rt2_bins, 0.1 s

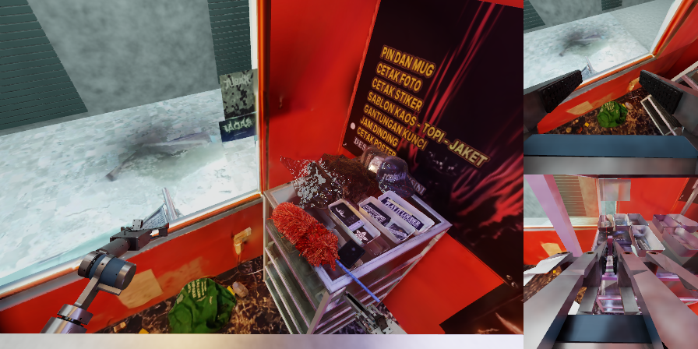R 368 -301 118, 81 42 -41, 45 -89 0, 8. L 579 403 255, 75 2 -66, 1 -100 -2, 92. Base. Camera 50 -2 1038, 71 1 -70, 0 -100 -1

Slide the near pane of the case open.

0 133 118 128 128 128 128 255 128 128 128 128 128 128 3 128 128 128
